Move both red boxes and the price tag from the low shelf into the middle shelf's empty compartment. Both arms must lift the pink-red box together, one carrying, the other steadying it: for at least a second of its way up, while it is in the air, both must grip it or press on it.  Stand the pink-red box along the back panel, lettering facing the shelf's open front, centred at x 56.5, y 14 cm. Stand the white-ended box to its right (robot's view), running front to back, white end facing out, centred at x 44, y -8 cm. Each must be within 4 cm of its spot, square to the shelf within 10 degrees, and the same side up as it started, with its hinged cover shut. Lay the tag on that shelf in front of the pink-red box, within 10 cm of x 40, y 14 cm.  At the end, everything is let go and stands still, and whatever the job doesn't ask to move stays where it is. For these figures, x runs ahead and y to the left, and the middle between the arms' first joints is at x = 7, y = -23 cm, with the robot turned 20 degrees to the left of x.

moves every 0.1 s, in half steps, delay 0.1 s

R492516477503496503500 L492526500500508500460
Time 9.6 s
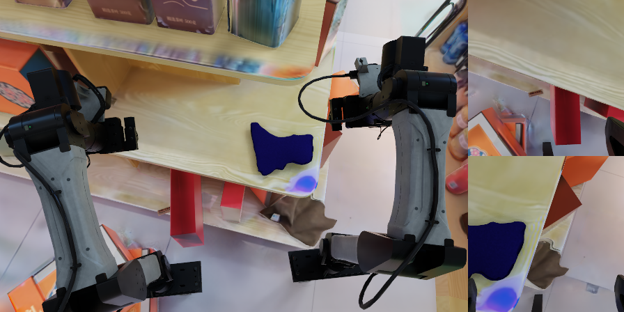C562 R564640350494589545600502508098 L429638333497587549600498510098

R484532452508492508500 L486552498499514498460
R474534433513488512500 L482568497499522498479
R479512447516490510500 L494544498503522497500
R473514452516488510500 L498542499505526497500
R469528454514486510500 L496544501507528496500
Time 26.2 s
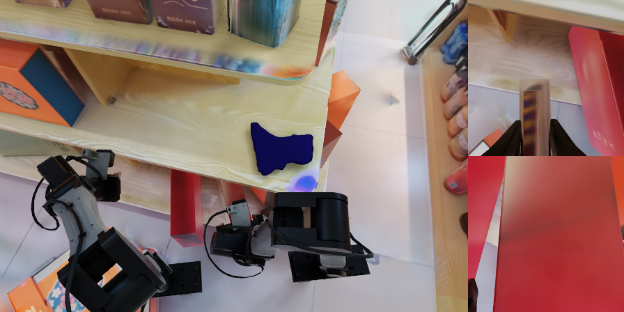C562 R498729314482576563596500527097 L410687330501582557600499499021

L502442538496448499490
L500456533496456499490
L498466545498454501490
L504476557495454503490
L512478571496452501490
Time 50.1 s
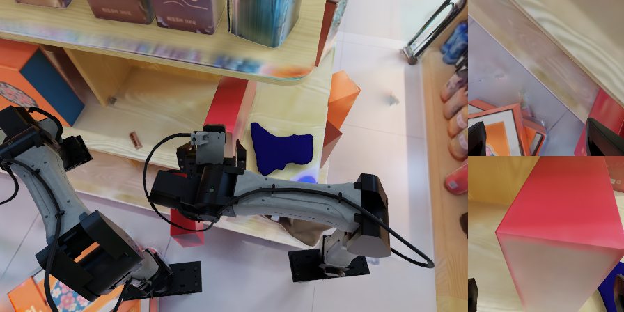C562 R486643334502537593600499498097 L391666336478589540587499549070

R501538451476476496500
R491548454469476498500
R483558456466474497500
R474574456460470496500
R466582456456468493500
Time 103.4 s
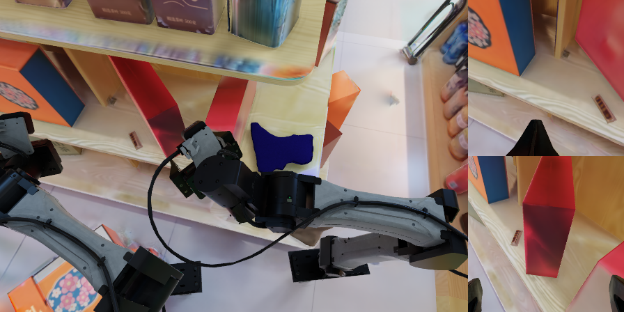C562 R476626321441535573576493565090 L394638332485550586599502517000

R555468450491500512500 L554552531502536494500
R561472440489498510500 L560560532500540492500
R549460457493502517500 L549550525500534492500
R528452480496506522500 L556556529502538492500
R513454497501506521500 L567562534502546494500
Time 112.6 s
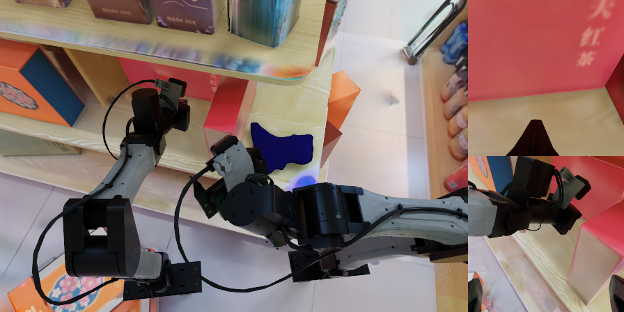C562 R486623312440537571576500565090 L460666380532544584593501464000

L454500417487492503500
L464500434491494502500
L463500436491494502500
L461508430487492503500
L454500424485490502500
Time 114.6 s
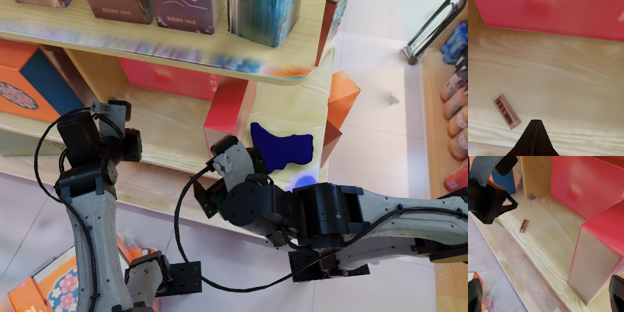C562 R486623312440537571576500565090 L434650345508558581599501489000

L500496484501504498500
L505498489501506498500
L508500492499506498500
L510502492499508498500
L508504494501506498500
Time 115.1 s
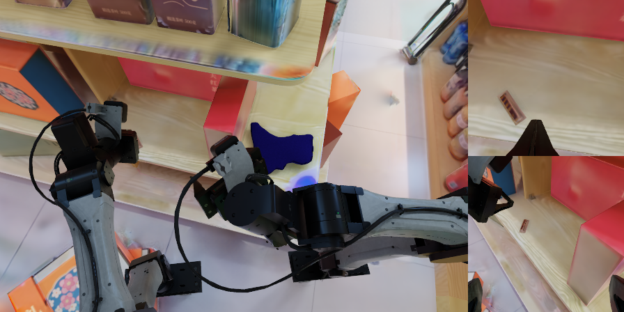C562 R486623312440537571576500565090 L433648344507558581600501490000

L508506494499506498500
L508508494499506498500
L508508494
L505506497
L503508497
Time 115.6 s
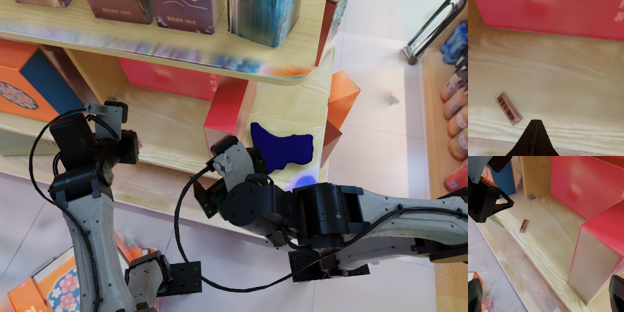C562 R486623312440537571576500565090 L434648344510557581599501487000

L501510498
L499510498
L499510498
L501510498
L501508498
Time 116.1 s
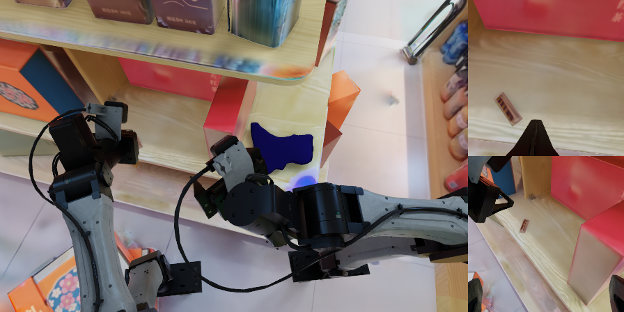C562 R486623312440537571576500565090 L434648343510558581599501487000

L500506500
L500504500
hold
hold
hold
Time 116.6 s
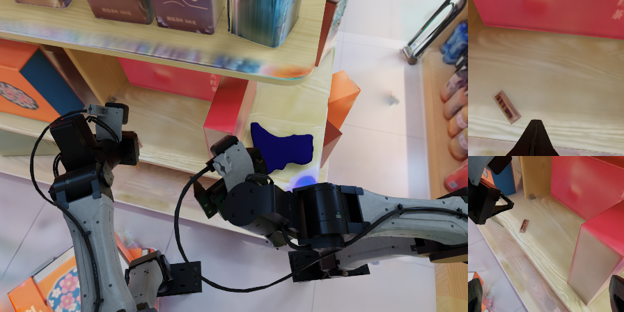C562 R486623312440537571576500565090 L434649343511558581599500487000

hold
L500500500500500500540
L500500500500500500540
L500500500500500500540
L500500500500500500540
L500500500500500500540
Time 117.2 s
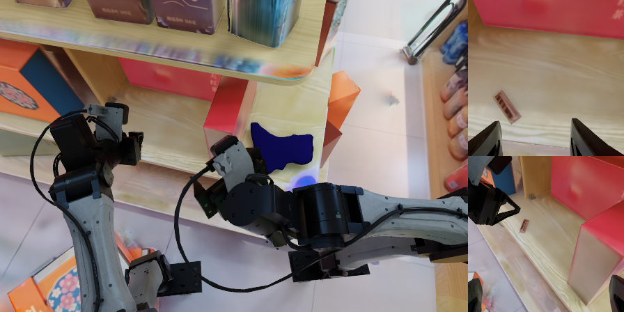C562 R486623312440537571576500565090 L434649343511558581599500487068

L500500500500500500530
L500500500500500500515
L500500500500500500505
hold
hold
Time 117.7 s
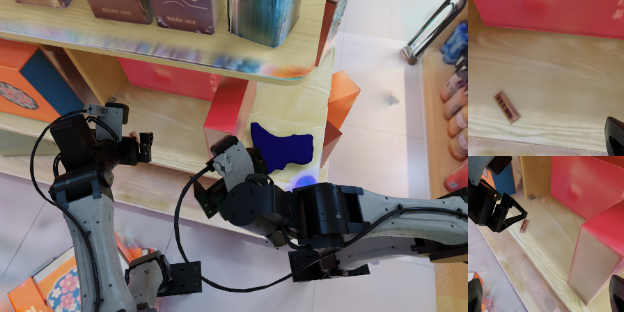C562 R486623312440537571576500565090 L434649343511558581599500487098

hold
hold
hold
hold
hold
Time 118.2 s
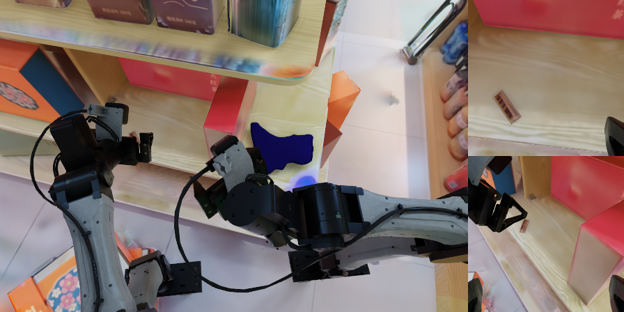C562 R486623312440537571576500565090 L434649343511558581599500487098

hold
hold
hold
hold
hold
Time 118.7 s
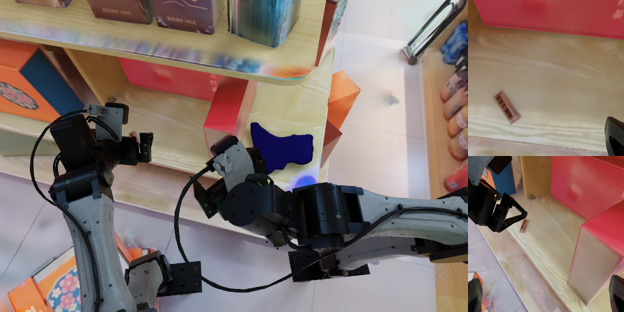C562 R486623312440537571576500565090 L434649343511558581599500487098

done
